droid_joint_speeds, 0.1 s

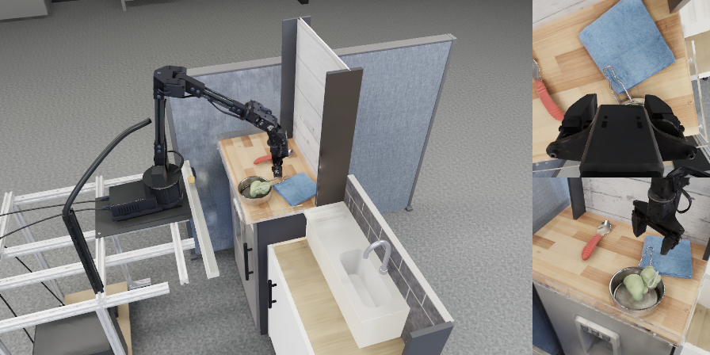R joints -13 10 23 13 51 -2, 315 -54 88, 14 7 -99, -32 -94 -12, 56. Camera -13 -979 878, 23 73 -65, 95 -31 -1

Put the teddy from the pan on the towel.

[-0.02, -0.34, 0.41, -0.12, 0.07, 0.51, 0.00]
